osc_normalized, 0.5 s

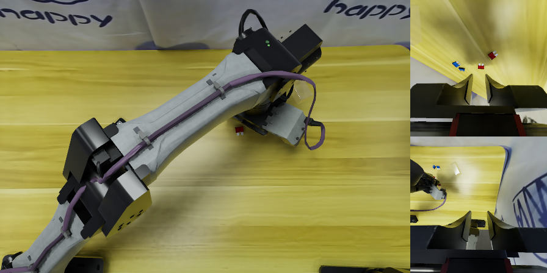R 289 -339 301, 45 4 -89, 6 -100 -1, 41. L 351 -41 46, 5 -5 -100, -87 50 -7, 32. Camera 143 11 629, 23 2 -97, 3 -100 -1

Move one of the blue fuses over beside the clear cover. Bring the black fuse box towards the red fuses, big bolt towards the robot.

[0.083, 0.058, -0.072, -0.002, -0.015, 0.073, 0.07, 0.202, 0.145, 0.182, -0.366, -0.088, 0.385, -0.60]
